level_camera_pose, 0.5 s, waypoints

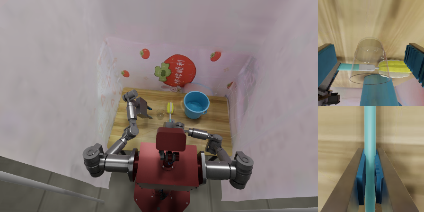R 96 1277 549, -16 93 34, 98 19 -5, 7. L -66 1216 642, 54 84 4, -7 0 100, 74. Camera 1303, 0 86 51, 100 0 0
R524819387484593534598519495007 L484804411554584504493500600074

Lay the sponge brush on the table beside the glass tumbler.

R524818387484593534598519495035
